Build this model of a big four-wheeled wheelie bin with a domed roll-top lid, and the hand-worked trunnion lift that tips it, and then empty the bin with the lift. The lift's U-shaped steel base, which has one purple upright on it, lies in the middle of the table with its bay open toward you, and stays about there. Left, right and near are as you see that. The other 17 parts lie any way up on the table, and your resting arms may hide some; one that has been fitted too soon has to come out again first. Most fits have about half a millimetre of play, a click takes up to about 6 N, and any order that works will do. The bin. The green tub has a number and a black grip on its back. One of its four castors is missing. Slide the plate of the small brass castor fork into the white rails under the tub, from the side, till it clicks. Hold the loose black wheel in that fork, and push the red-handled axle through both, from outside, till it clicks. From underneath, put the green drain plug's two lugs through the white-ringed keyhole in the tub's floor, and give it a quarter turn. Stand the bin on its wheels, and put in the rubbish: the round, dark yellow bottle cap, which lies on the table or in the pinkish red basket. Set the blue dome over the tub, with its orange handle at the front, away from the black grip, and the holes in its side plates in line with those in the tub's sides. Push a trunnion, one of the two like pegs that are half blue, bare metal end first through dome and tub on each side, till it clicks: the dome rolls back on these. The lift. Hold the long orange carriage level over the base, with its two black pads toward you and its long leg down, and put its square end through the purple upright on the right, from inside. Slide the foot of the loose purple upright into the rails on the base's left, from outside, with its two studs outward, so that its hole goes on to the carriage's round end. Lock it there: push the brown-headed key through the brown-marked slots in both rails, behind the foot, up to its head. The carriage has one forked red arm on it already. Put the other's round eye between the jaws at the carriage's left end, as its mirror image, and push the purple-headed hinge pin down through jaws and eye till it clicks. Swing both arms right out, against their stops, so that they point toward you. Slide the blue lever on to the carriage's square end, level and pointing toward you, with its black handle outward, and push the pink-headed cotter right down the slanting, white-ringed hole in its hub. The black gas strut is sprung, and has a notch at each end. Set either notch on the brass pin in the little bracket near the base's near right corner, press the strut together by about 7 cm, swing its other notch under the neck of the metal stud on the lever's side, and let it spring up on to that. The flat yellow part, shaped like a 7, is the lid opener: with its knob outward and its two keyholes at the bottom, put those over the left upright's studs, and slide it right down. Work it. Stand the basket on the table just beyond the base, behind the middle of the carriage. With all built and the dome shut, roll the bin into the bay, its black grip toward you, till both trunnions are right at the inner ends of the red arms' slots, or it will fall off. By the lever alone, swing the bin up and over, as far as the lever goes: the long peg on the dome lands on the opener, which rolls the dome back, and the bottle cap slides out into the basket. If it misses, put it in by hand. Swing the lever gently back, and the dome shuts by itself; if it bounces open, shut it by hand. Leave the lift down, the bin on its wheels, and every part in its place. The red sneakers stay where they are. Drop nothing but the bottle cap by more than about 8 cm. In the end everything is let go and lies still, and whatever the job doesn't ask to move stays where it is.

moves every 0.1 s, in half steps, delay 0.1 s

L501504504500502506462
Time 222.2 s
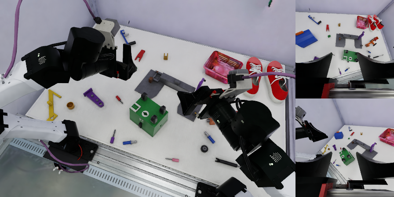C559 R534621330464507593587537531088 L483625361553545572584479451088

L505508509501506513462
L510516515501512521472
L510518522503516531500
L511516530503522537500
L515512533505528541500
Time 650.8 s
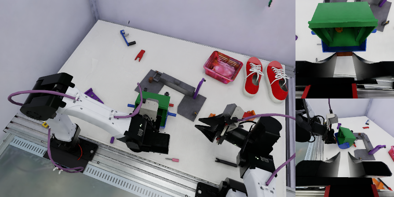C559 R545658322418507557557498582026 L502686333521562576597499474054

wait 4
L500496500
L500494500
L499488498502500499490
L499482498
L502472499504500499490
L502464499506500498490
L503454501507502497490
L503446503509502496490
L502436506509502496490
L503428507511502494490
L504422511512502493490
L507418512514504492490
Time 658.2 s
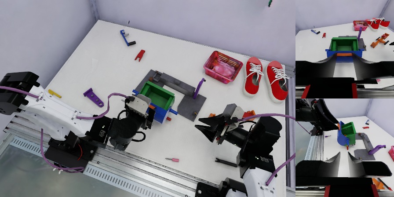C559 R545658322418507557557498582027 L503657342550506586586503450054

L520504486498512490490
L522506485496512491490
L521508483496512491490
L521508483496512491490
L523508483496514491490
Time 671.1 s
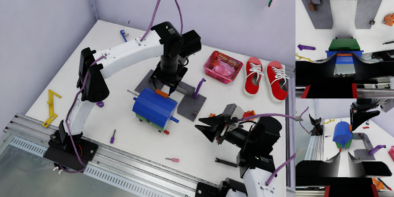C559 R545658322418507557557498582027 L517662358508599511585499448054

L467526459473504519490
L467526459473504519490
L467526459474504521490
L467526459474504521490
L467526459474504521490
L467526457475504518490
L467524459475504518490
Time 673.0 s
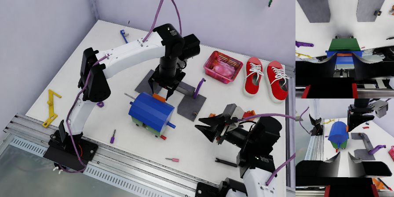C559 R545658322418507557557498582027 L514664353502600499585498447054

L494508502
L498506505
L498506507
L498504507
L499504509
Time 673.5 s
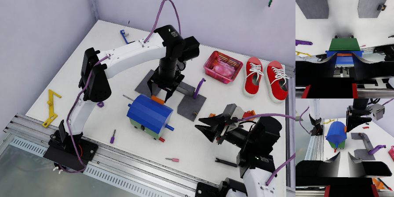C559 R545658322418507557557498582027 L513665352500600497585498447054

L499504509
L499504509
L499504509
L499504509504502500524
L499504509504502500524
L499504509504502500522
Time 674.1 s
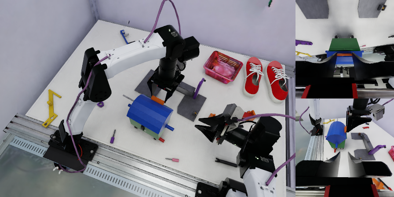C559 R545658322418507557557498582027 L513665352501600497585498447064

L498502507
L497502508
L496502506
L496502506
L496502506
L495502504
L495502504
L497500503
L498498505
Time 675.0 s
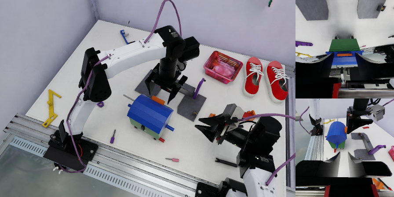C559 R545658322418507557557498582027 L514665352501600497584498446077

L498498505
L498498505
L497498503
L497498503
L498498505
L498498505
L498498505
L498498505
L497498503
L497498503
L497498503
L497498503
L497498503
L497498503
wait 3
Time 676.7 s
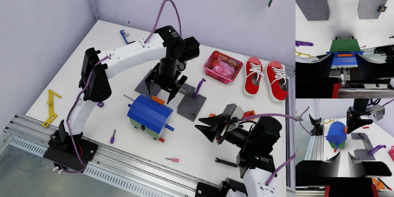C559 R545658322418507557557498582027 L513666353500600498584499446077

hold
R508490514499502498512 L500490500505498496500
R514480527499504496512 L501482502511498494500
R525466550497510493509 L501470504519498488500
R535452570499514485500 L504454505525500482500
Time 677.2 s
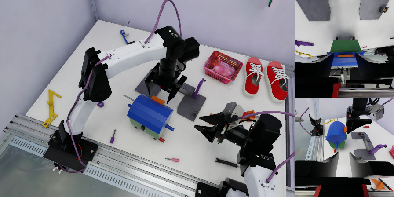C559 R546657325419508557558500582038 L513667354499600500584501446077

R532460563499514485500 L506446504524498478500
R536468566498514484500 L512440508529498474500
R538478567495514481500 L514444514529498474500
R542472576494516479500 L514450520531498475500
R533476558497512482500 L515460516524498478500
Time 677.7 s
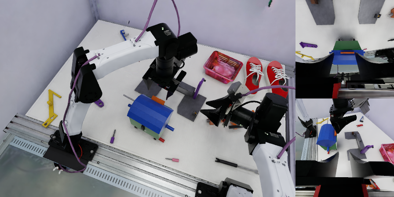C559 R553651338424517563564499577038 L512660356507599514584501446077

R535484557497512480500 L515482535517498483500
R538492560494512479500 L515506550511498485500
R547486578493512475500 L513526568507498489500
R536488561494510479500 L509524558505500492500
R537496559493510477500 L511526562505502492500
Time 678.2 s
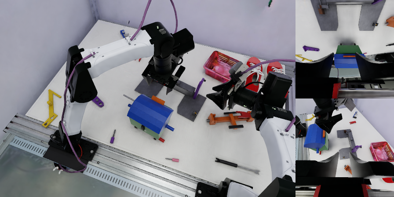C559 R559648350430526566568497574038 L513661362511597520585501448077

R539500558491508476500 L514538559504506494500
R548498576489510472500 L510554567500506496500
R539500558493508477500 L512546553500506496500
R537510552491506476500 L507546557500506496460
R539516552489504472500 L508544555500508494460
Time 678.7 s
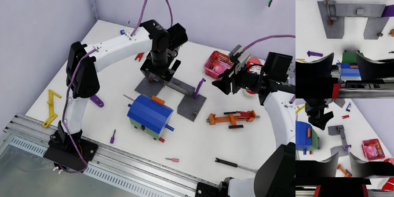C559 R566649362437540567571493570038 L511668375511597522586501450066

R549512573488504468500 L505550564500508494469
R538512556492504473500 L508544550500506494500
R539522547487504473500 L504546550500506494500
R539528545487502471500 L504542544500506494500
R548526563485500467500 L502542551499508492500
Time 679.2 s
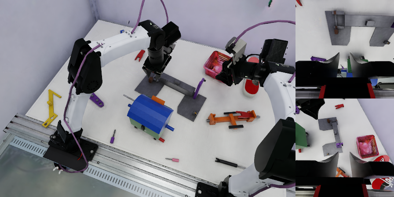C559 R573653374445554564571489570038 L508675385511597522586502449035

R551540566484498463500 L498546552500506494500
R552552557479496463500 L494548552500506494500
R547550544480496465500 L497542542500506494500
R545552541479492463500 L505540535501508491500
R544554537478492464500 L509540531501508491500
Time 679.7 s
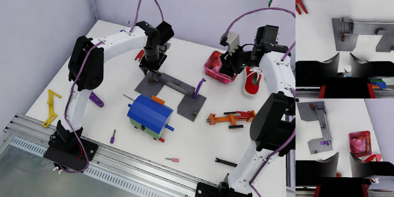C559 R582662387456570557567484572038 L505682394511597522586501449035

R535540523482492470500 L513534523502506493500
R529542515484492474500 L517532517500506494500
R526538505484492476500 L519530510500506494500
R523522509490492478500 L517524506500504494500
R518522513491492482500 L517522504500504494500
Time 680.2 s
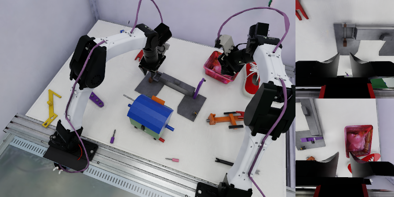C559 R587671393464580548562482576038 L505687397512597522585501448035

R509522507492492486500 L517518504500504494500
R505520509494494489500 L515516505500504494500
R504516505496494491500 L514516503498504494500
R500510506499496492500 L513514501498504494500
R499508509500496494500 L513512501498504494500
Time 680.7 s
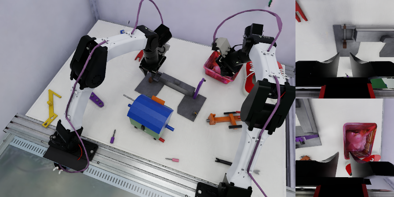C559 R588676394467584543559483579038 L505688397513597522585501447035

R498508511 L511510502498502494500
R498506511 L511510500
R500504511 L511510500
R500498511505498496500 L511510500
R501494513505498496500 L513508499
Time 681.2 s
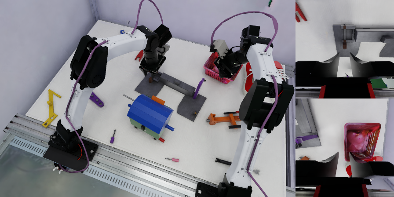C559 R587679394467585541559485579038 L505688397513597522585501447035

R500494511505498496500 L513508499
R502494510505498496500 L511508500
R502494510505498496500 L509508501
R502494510505498496500 L509508501
R501494508 L506506500
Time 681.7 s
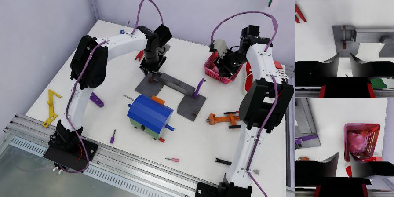C559 R587679395467585541559484579038 L506689397514597522585500447035

R501494508 L504504500
R501494508 L504504500
R502496506 L504504500
R502496506 L504504500
R502496506 L504502500
R501496504 L504502499
R501496504 L504502499
R501496504 L504502499
R501496504 L504502499
R501496504 L504502500
R501496504 L503502501
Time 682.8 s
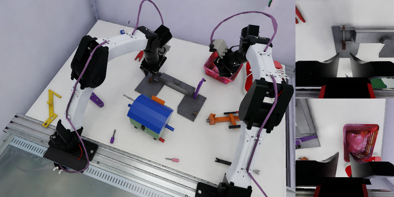C559 R587679395468585542558483579038 L506689397514597522585499447035

R501496504 L503502501
R501496504
R501496504
R501496502
R501496502
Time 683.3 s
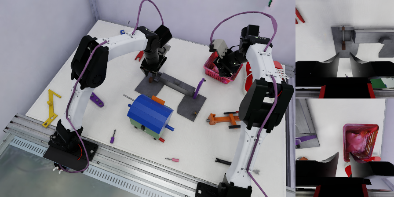C559 R587679395468585542558482580038 L506689397515596522585499447035

R501496502
R501496502
hold
R501496502
R501496502 L500502500
L500504500
L501508502
L501512504
L500516506
L500518506
L502518506
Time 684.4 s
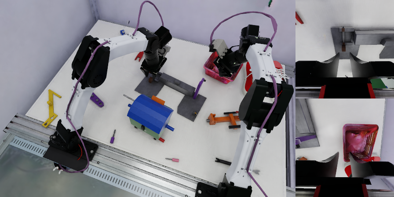C559 R587679395468585542558482580038 L506691398515597521585499447035

L505518507502500499500
L505518507
L505518507
L504512505
L504510505
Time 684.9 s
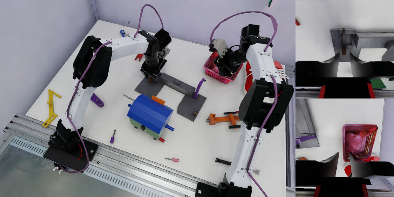C559 R587678396468585543558481580038 L507695399515597521585499447035

L504508505
L504510505
L504512505
L501510504
L501508504
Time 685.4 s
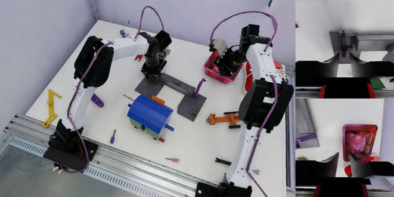C559 R587678396468585543558481580038 L507698399515596522585499447035

L501506504
L501504504
hold
hold
hold
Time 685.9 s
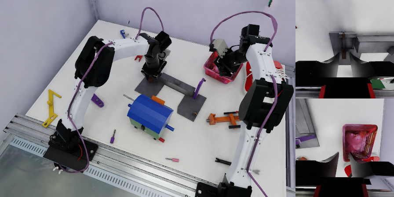C559 R587678396468585543558481580038 L507698400515596522585499447035

hold
L500498500502500499466
L500498500502500499466
L500498500500500500477
L502498499499500498488
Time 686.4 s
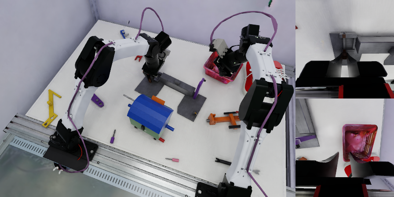C559 R588678396468585543558481580038 L507699400515596522585500447014

L502496499499500498488
L502498499499500498488
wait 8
L501498497
hold
L498498494
L497498493
L496500489
L492500486
L490500480
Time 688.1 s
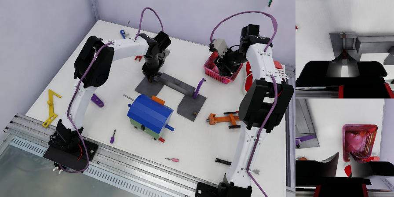C559 R588678396468585543558481580038 L507699400516596523585499447014

L486500475
L487500477
L485500472495500504490
L482500468494500507490
L479500467494500507490
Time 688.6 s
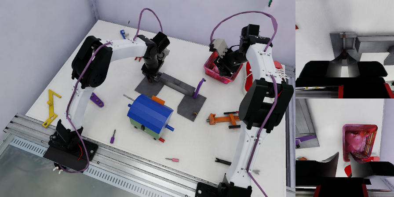C559 R588678396468585543558481580038 L507699400518595525585498447014

L476500464492500507490
L500500500500500500490
hold
hold
L500500494
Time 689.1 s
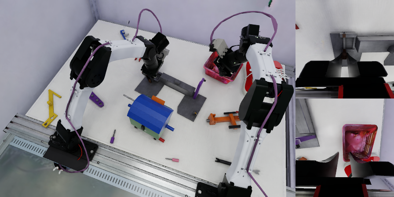C559 R588678396468585543558481580038 L507699400520594527585497447014

L502500493499502503508
L500498496
L500498496
L499496496
L499496496
L499498496
L497498493497500503500
L493500488495500504500
L489502483494500507500
L486504480492500507500
L488504479492500507500
L485504478492500507500
L481504473492500507500
L480504469492500507500
L478504465492500507500
L476504464492500507500
L475504462492500507500
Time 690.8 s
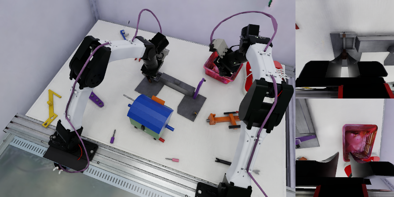C559 R587678396468585543558481580038 L507699400520594528585497447014

L473504457492500507500
L470502454490500508500
L469502452491500510500
L471502453491500510500
L473500457493500509500
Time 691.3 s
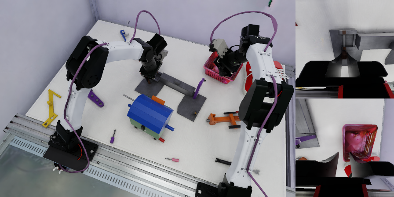C559 R587678396468585543558481580038 L506699398522593528584496446014

L476500460495500508500
L478500465494498507500
L482498468494498507500
L482498470494498507500
L483498472495498508500
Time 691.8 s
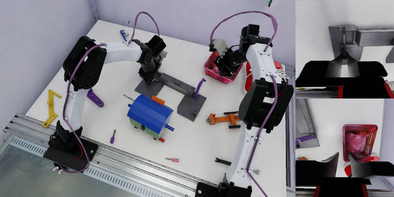C559 R587678396468585543558481580038 L505699396522593528584496446014

L483498472495498508500
L483498472495498508500
L483498472495498508500
L483498472492498507500
L484498470492500507500
L484498470492498507500
L483498472495498508500
L483498472495498508500
L483498472495498508500
L483498472495498508500
L484498470492498507500
L484498470492500507500
L485498472492498507500
L483498472495498508500
L483498472495498508500
L483498472495498508500
L483498472495498508500
L483498472494498507500
L485498472492498507500
L484498470492500507500
L483498472493498509500
L483498472495498508500
L483498472493498509500
L480498465493498509500
L477498457493500509500
L473498452493500509500
L472498449491498510500
L469498446489498511500
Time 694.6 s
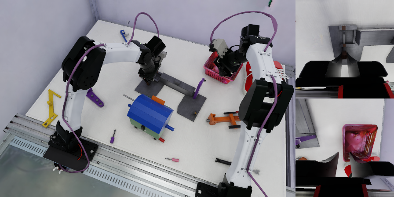C559 R587678396468585543558481580038 L504699395522593529584497446014

L470498449490498508500
L470498449492498507500
L472498449492498507500
L478498459492498507500
L481498462494496507500
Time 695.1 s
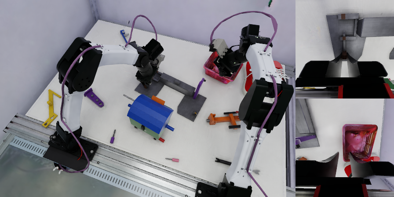C559 R587678396468585543558481580038 L501699391521594528584497445014

L482498464494496507500
L481496462494496507500
L481496462494498507500
L483496466493498505500
L483496468495498504500
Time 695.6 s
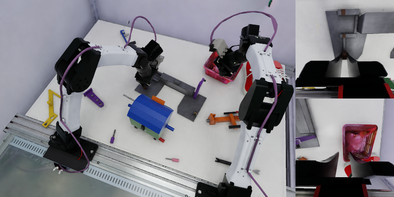C559 R587678396468585543558481580038 L500699390521594528584497446014

L487496471495498504500
L487496473495498504500
L491496476495498504500
L491494476495498504500
L491494476495498504500
L491494476495498504500
L491494476495498504500
L491494476495498504500
L491494478495498504500
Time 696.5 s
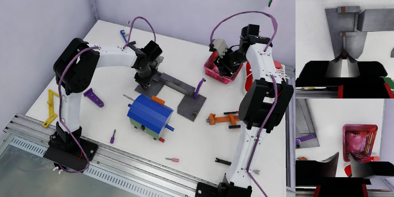C559 R587678396468585543558481580038 L500699389521594528584498446014

L493494481
L497494493
L498494501
L500494504
L500494504
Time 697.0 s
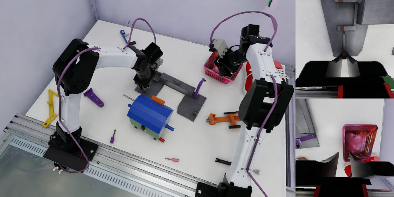C559 R587678396468585543558481580038 L499699385519595526584498446014

L500494504
L500494504
L500494504
L500494504
L500494504
L500494504
L500494506
L500494506
L503494507
L503494507
L503494507
L503494507
L503496507
L504496509
L504496509
L503496507
L503496507
L503496507504498499519
L503496507504498499519
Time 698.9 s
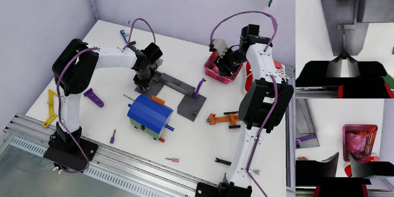C559 R587678396468585543558481580038 L498699385518595525584498446017

L504494509504498499515
L509492512
L509492512
L507492512
L509492512
L509492512
L509492512
L509492512
L509492512
L507492512
L507492512
L507492512
L507492512
L507492512
L509492512
L509492512
L507492512
L507492512
L506492511
L506492511
L506492511
L507492512
L506492511
L506492511
L506494511
L506494511
L506494511
L505494509
L504494509
L505494509
L505494507
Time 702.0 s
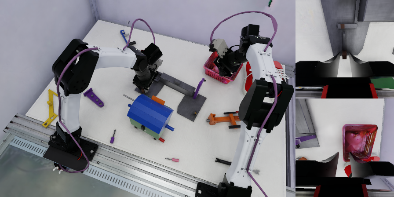C559 R587678396468585543558481580038 L498699385518595525584498447032

L505494507
R496504501 L505494507
R494508502 L505494507
R491514505503500501500 L505494507
R488520509 L505494507
R483530513503498503500 L505494507
R483530517 L504496505
R485524516
R486528514
